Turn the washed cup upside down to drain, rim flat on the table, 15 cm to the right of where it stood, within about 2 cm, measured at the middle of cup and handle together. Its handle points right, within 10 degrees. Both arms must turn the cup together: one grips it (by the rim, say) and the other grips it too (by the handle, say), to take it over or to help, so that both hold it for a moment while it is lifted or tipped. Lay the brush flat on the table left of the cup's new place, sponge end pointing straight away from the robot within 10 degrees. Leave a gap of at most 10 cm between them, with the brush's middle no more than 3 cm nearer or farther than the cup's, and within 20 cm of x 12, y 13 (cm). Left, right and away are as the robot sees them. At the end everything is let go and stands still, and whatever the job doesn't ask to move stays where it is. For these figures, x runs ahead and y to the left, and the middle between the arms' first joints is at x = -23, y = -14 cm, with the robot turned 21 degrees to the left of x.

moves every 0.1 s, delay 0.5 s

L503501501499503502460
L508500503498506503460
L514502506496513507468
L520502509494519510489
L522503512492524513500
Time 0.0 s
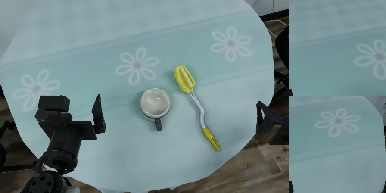C566 R579610294498538592600500502089e575597136 L457605295500533594600501500089e463597135

L524503514491527516500
L528504515490530517500e419493551
L531506515488533519500e413487564
L531508516487536521500e410481578
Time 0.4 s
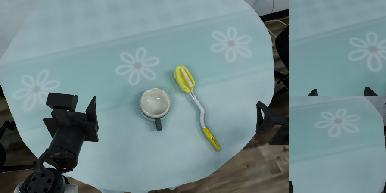C566 R579610294498538592600500502089e575597136 L462606295509538592599506488043e454597138

L532508517486539523500e409474592
L532510518485542526500e412466606
L531510520484544527500e420460618
L531511520483546529500e430454628
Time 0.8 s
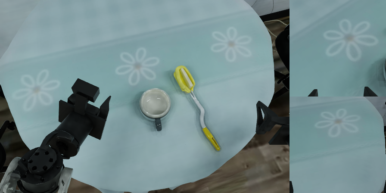C566 R579610294498538592600500502089e575597136 L470609298527550582590517459042e434597149

L532513521481550532500e441449639
L533515522480553535500e453445649
L533516523478557538500e467441659
L533518525476562541500e482438668
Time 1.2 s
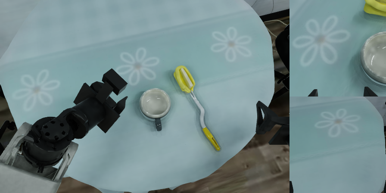C566 R579610294498538592600500502089e575597136 L481611301542563566570524433042e416593167

L534520526474567545500e498435677
L532520528474569547500e510433679
L529520529474571550500e522430680
L522518528475567549500e525430671
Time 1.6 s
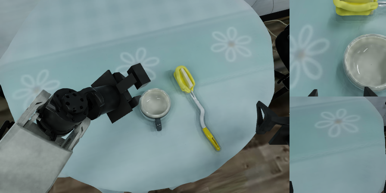C566 R579610294498538592600500502089e575597136 L491613304549572550548525416042e408589185

L515516528477563548500e528430661
L507513527479557545500e527434645
L501510526482550542500e526438629
L495506525485544539500e523443613
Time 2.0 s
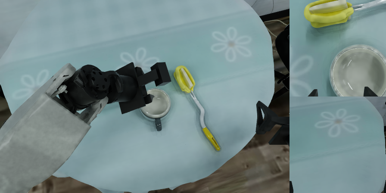C566 R579610294498538592600500502089e575597136 L499615305552578535528523407042e407587199

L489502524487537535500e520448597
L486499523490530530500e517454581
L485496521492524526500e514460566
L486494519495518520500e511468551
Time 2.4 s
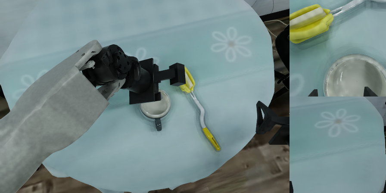C566 R579610294498538592600500502089e575597136 L507619306548586515500517402042e409581217

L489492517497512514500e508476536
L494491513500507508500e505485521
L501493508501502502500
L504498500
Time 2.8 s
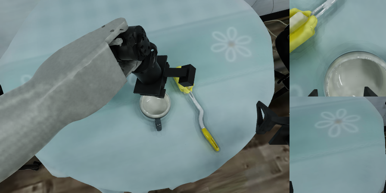C566 R579610294498538592600500502089e575597136 L508622308534594499476507403042e412575232

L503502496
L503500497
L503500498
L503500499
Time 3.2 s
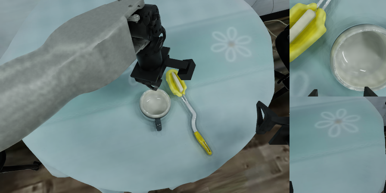C566 R579610294498538592600500502089e575597136 L504620313519598492464500407042e415568244

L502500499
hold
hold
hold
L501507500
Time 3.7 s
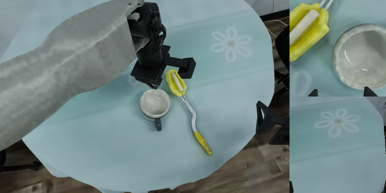C566 R579610294498538592600500502089e575597136 L505620313519598492464500407042e415568244

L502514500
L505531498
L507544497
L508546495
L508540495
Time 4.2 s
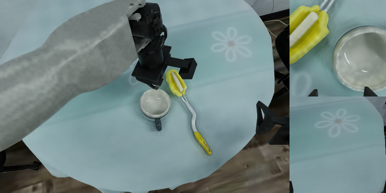C566 R579610294498538592600500502089e575597136 L505620313519598492463500407042e415568244

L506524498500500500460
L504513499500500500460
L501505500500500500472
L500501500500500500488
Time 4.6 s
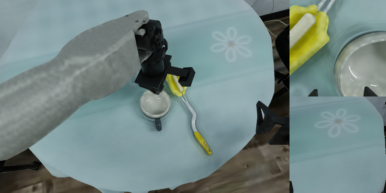C566 R579610294498538592600500502089e575597136 L507632313519598493463500407042e418572242

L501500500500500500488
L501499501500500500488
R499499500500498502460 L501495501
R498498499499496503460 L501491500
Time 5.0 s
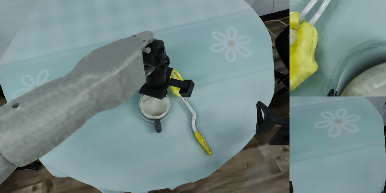C566 R579610294498538592600500502089e575597136 L509642311519598492463500407012e421575240

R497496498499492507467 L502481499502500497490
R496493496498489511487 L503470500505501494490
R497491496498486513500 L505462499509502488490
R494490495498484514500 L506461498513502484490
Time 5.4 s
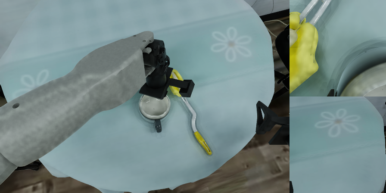C566 R579610294497538592600501503082e575597136 L509642311519598492463500407012e421575240

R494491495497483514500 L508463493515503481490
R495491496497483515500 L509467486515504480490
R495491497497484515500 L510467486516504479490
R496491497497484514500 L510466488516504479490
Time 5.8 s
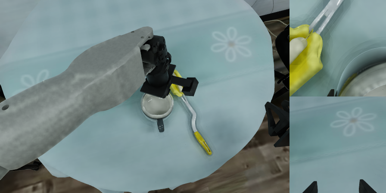C566 R577609293481538590598514515041e580597136 L511634311525597497461507408012e418575238

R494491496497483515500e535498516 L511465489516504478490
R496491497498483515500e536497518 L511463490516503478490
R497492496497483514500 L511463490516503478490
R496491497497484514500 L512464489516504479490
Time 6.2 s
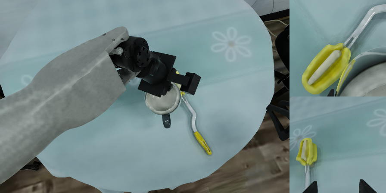C566 R573604291451533581586536537041e590597139 L516618310551584516464538415012e408575228

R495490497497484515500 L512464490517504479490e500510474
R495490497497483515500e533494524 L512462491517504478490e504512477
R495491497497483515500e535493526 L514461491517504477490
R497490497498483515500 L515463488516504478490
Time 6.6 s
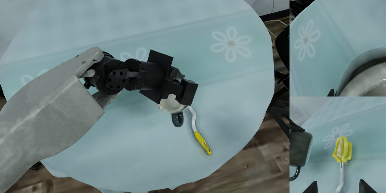C566 R569601288427522565564554554041e602597145 L521603307576558530477567429012e402577216

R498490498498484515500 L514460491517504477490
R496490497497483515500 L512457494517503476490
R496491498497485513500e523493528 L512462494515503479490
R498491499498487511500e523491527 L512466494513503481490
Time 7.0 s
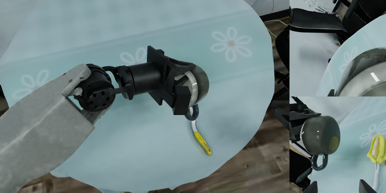C566 R567597286412507547539567563041e611596152 L524589306589529536494585447012e400579207

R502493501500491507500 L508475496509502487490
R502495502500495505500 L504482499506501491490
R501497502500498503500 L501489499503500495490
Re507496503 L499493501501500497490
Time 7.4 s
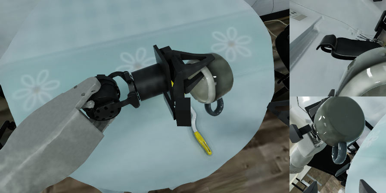C566 R563593283404484521502575566041e621594163 L530573301594487532523593470011e406585203

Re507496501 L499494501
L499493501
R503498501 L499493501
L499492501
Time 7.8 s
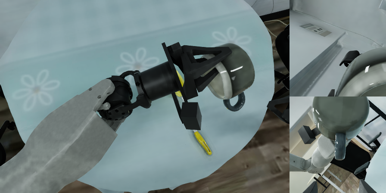C566 R563591283404476511489575565041e626593170 L533566299592470526535591479011e412589202

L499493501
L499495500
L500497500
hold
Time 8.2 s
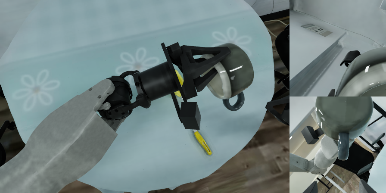C566 R563591283404474510486575564041e627592170 L533566299592470526536591480011e413590202

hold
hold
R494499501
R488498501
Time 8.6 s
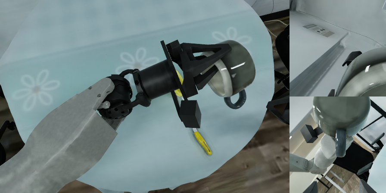C566 R563591283404474510486575565041e627592170 L533565299591468526537591480011e413590202

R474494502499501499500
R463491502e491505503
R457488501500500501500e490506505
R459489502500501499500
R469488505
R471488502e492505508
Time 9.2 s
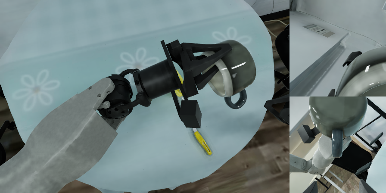C566 R561591284404476511488576564041e627592171 L533564299591468526538591480011e413590202

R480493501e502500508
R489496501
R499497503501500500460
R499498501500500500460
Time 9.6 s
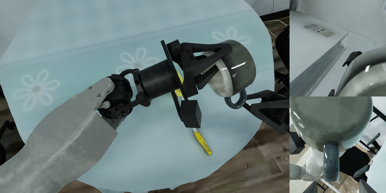C566 R546588285403478513491577564041e623595172 L533564299591468526538591480011e413590202

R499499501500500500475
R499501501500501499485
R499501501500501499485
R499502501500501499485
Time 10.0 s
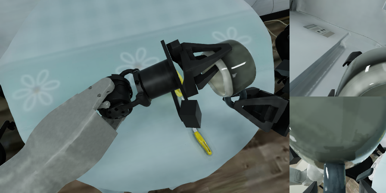C566 R538586285404476513489577563033e621596174 L533564299591468526538591480011e413590202

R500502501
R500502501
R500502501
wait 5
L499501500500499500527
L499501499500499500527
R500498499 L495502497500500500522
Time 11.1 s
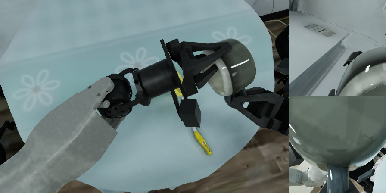C566 R538585286404475512489577563016e621596175 L532564300591467526538590480011e413590203

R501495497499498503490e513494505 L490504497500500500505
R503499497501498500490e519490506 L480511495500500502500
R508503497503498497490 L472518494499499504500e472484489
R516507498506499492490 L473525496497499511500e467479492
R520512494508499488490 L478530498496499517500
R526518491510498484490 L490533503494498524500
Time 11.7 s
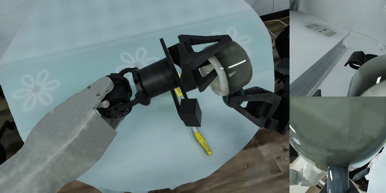C566 R538586286404478514491577564016e621595175 L532563299591467526539590481037e412589202

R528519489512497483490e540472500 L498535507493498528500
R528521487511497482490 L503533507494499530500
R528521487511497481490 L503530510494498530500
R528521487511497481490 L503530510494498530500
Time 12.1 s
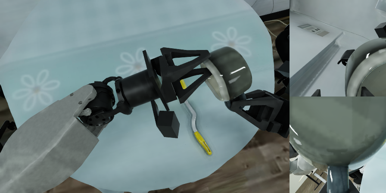C566 R541590285402486512498574567016e629591176 L524570296594476525530593478037e403584199

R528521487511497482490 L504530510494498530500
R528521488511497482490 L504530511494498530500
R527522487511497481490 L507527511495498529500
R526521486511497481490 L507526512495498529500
